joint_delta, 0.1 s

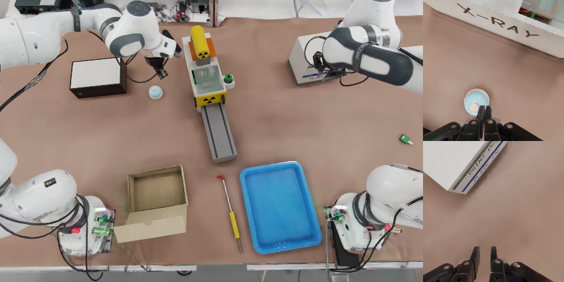R joints -32 -13 46 -134 10 125 47, 468 -392 254, 0 0 -100, -61 -79 0, 15. L joints 30 44 -68 -108 49 118 -2, 551 240 154, 2 1 -100, -83 -55 -2, 0. Camera -86 18 1053, 35 1 -94, -1 -100 -1

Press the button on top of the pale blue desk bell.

R500500500500500500500499 L538497536465498546460500
